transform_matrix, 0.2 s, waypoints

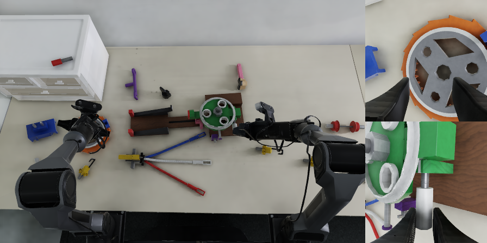R 322 -147 63, 21 73 -65, 5 -68 -73, 15. L 322 399 89, 33 40 -86, -7 -89 -45, 41. Camera -11 4 989, 37 5 -93, 2 -100 -4
right matrix: 0.975 0.049 0.215 0.322 -0.126 -0.677 0.725 -0.147 0.181 -0.735 -0.654 0.063; gripper: 0.015
left matrix: 0.943 -0.069 0.326 0.322 -0.204 -0.892 0.403 0.399 0.263 -0.447 -0.855 0.089; gripper: 0.041

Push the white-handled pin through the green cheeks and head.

right matrix: 0.976 0.049 0.214 0.321 -0.125 -0.677 0.725 -0.147 0.180 -0.735 -0.654 0.063; gripper: 0.000
left matrix: 0.943 0.050 0.330 0.317 -0.090 -0.915 0.394 0.404 0.321 -0.401 -0.858 0.088
